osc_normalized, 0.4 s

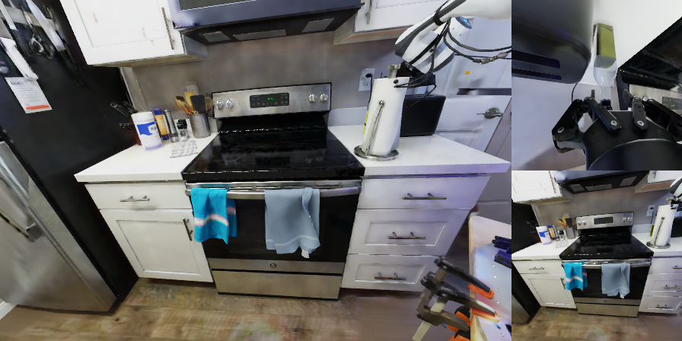R 553 -603 228, 65 -40 -65, 51 86 -2, 64. Camera 302 570 343, 64 -62 -45, -72 -69 -8

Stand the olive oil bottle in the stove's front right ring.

[0.028, -0.015, -0.032, 0.004, -0.001, 0.000, -0.45]
